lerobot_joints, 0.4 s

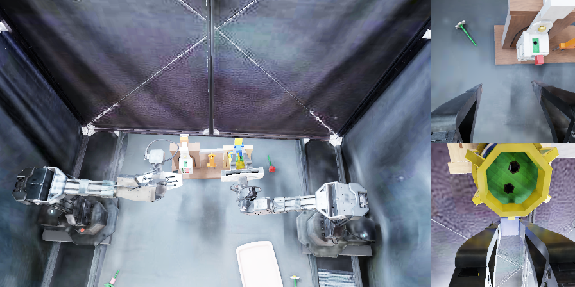R joints -3 5 31 87 -80 127, 227 -110 266, 99 14 -6, -14 99 0, 19. L joints 3 -8 21 35 77 -102, 136 157 218, 57 -1 -82, 9 -99 7, 61. Camera -240 -37 1267, 44 1 -90, 4 -100 1
{"right_j1.pos": -2.6, "right_j2.pos": 4.5, "right_j3.pos": 31.0, "right_j4.pos": 86.8, "right_j5.pos": -80.1, "right_j6.pos": 126.5, "right_grip.pos": 31, "left_j1.pos": 3.1, "left_j2.pos": -7.8, "left_j3.pos": 20.7, "left_j4.pos": 35.1, "left_j5.pos": 77.2, "left_j6.pos": -102.1, "left_grip.pos": 99}

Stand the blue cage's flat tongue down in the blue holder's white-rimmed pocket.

{"right_j1.pos": -3.5, "right_j2.pos": 9.2, "right_j3.pos": 30.3, "right_j4.pos": 85.8, "right_j5.pos": -83.6, "right_j6.pos": 130.9, "right_grip.pos": 0, "left_j1.pos": 3.1, "left_j2.pos": -7.8, "left_j3.pos": 20.7, "left_j4.pos": 35.1, "left_j5.pos": 77.2, "left_j6.pos": -102.1, "left_grip.pos": 100}
